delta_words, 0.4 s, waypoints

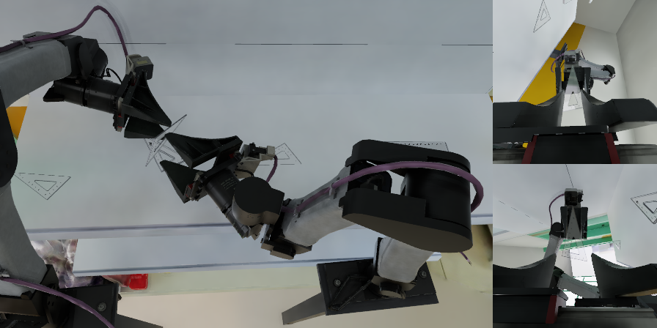R -101 536 300, -62 -4 78, -24 96 -14, 77. L -122 540 354, 96 23 -13, 25 -96 16, 35. Camera 713, 5 89 46, 100 -5 0

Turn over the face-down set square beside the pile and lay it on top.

R left 12 up 2 away 13 tipaway 0 open 1 L away 1 tipaway 0 close 5
